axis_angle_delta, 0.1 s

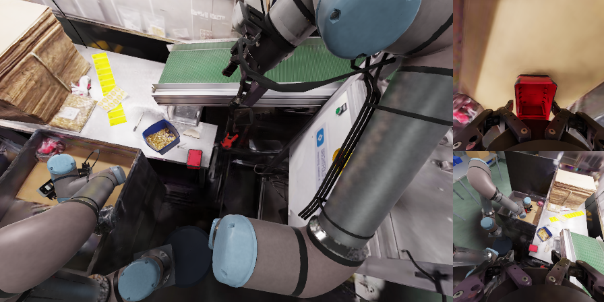R 381 -119 639, 9 43 -90, 99 -9 6, 88. L 442 568 27, 6 44 -90, -99 -11 -12, 87. Camera 80 2 980, 38 -21 -90, -24 -96 12

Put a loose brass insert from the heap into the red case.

right position: 0.0 0.0 0.0; rotation: -0.40 -0.92 -0.04 0.1
left position: 0.4 -3.1 4.4; rotation: -0.97 0.23 0.00 0.9; gripper: 8.8
